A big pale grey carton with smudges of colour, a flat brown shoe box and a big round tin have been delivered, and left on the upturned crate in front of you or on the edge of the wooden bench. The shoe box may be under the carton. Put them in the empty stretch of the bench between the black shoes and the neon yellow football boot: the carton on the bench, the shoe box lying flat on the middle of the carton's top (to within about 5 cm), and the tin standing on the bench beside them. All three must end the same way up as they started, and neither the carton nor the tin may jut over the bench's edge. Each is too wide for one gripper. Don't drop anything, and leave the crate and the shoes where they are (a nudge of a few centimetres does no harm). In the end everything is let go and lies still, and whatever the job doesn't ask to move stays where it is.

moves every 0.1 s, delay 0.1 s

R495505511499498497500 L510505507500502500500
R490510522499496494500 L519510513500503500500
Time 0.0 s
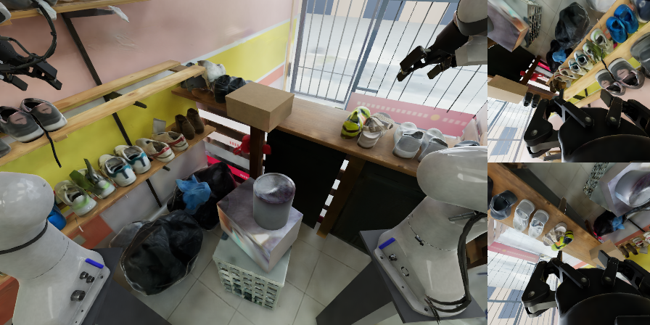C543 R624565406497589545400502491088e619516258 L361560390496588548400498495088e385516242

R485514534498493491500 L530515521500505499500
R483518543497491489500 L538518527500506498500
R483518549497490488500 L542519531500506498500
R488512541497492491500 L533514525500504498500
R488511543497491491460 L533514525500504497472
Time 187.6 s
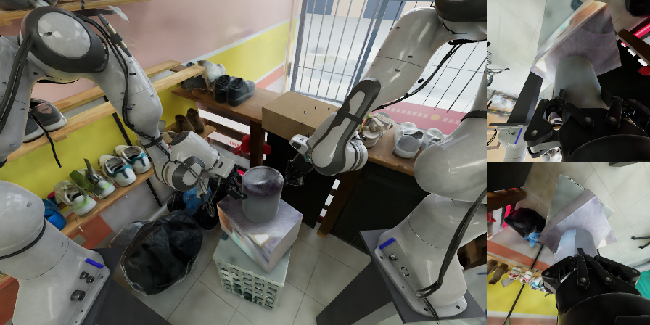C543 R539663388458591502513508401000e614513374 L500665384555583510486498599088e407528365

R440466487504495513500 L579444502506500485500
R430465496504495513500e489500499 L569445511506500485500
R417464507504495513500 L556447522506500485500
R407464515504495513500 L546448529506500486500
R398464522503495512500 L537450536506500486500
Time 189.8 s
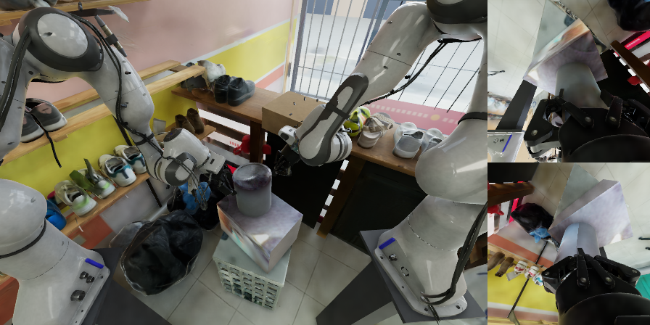C543 R528660401456590506514513402000e609514374 L488669393551585511481498598088e401529367

R512507497496499499500 L494506501500503498500
R509508497496498499500 L494505502500504497500
R506508497497498500500 L496504503500504497500
R505510497498498500500 L499502503500504496500
R504512497498498500500 L501501502500504496500
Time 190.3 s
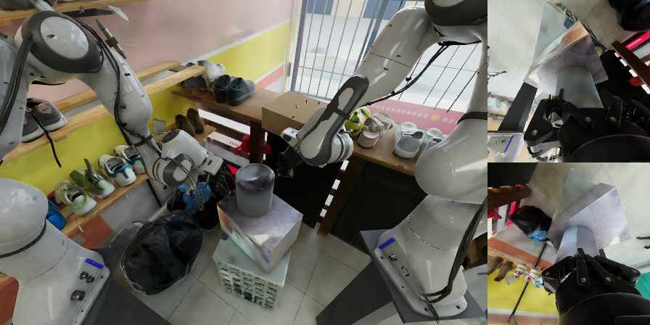C543 R531663401457590504513510401000e611515376 L486671394551585510483499598088e399531369

R504513498 L502500501500504497500
R504512498 L502500501500503497500
R503510498 L502499501500503498500
R503507499 L502499501501503498500
R503505499
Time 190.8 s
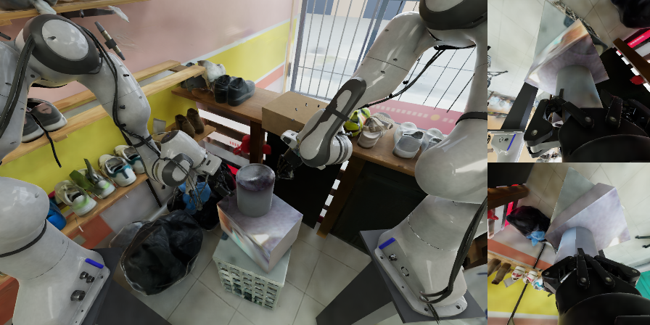C543 R532665400457590502513508401000e611518378 L486671394553584509485499599088e396532371

R503503499
R503503499
R503503499
R503503499
R503502499
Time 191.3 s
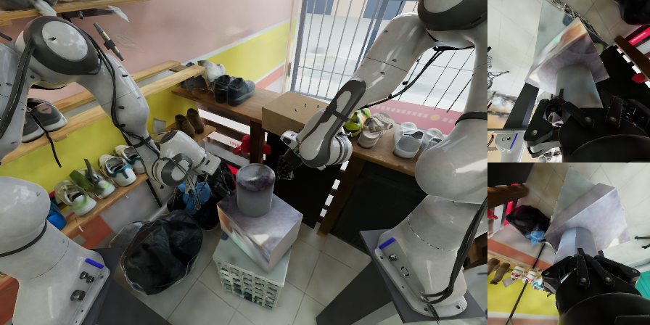C543 R532666400457590502514508401000e611518378 L486672394555583509486499599088e395533372

R503501500
R503500501
R502500501
R502499501
R502499501
R502499501
R502499501
R502499501
R502499501
R502499501
hold
R498499500 L507498500
R496499500 L512497501500499499500
R494500500 L516496502
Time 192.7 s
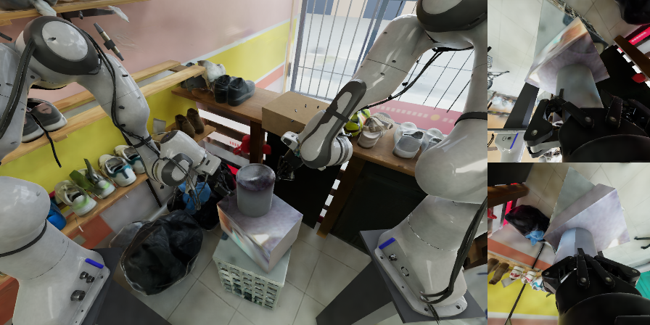C543 R532667400457590501514508401000e611519379 L486671394555583509487499599088e395533372

R493500499 L517497502
R492500499 L516498501
R492500499 L512499501
R491500498 L511500500498498499500
R490500498 L511500501498497499500
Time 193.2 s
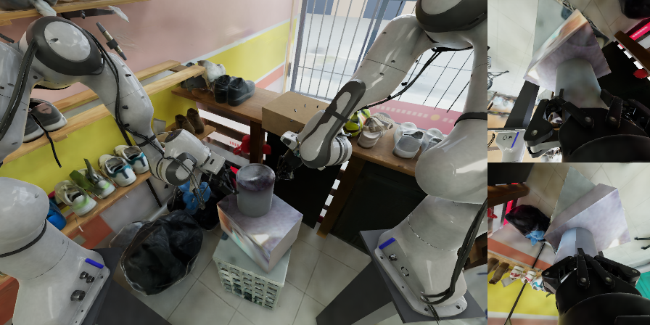C543 R532667400457590502515509401000e611519379 L491670395556583509488497599088e397533371

R489500498 L511500501498497499500
R488500498 L511501500498497499500
R489500498 L509501500498497500500
R489499497 L508501499498497500500
R489499497 L508501499498497500500
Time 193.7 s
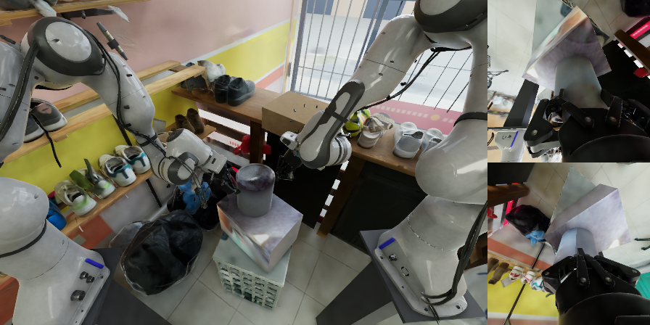C543 R532667401458591502515509402000e610519379 L492669395556582509488497599088e398534371

R488499497 L507501498498498500500
R488499497 L507501498498498500500
R488499497 L507501498
R488498497 L507501498
R488498497 L507500499
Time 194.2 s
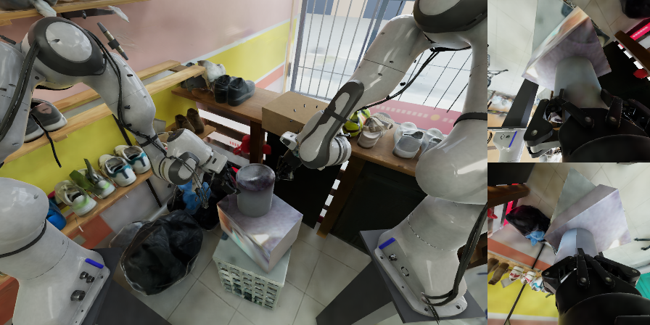C543 R532667401458591502515509402000e610519379 L493670395556582509487498599088e398534371

R488498497 L507500499
R488498497 L507500499
R488498497 L507500499
R488498497 L507500499
R488498497 L507500499
R479495494499499502500 L515495499500500498500
R469493492499499504500 L524491500500500496500
R457488490500498506500 L536483502501500494500
R445483488500498508500 L547475503502500491500
R443480490501498508500 L550469505503500490500
R442477492502498508500 L552463507504500490500
